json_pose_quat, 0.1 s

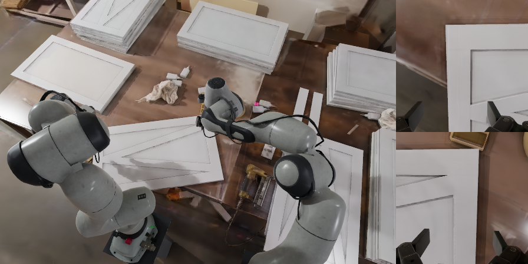R 551 142 107, -1 0 -100, 49 -87 0, 88. L 265 672 110, -1 0 -100, 49 -87 0, 88. Camera -43 -15 1203, 44 17 -88, 36 -93 0
{"right": {"position": [0.551, 0.142, 0.107], "rotation": [0.001, -0.967, -0.256, 0.004], "gripper": 0.088}, "left": {"position": [0.265, 0.672, 0.110], "rotation": [0.000, -0.967, -0.254, 0.003], "gripper": 0.088}}

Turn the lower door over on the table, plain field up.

{"right": {"position": [0.540, 0.133, 0.103], "rotation": [-0.002, -0.967, -0.256, 0.008]}, "left": {"position": [0.264, 0.671, 0.101], "rotation": [-0.001, -0.967, -0.254, 0.015]}}
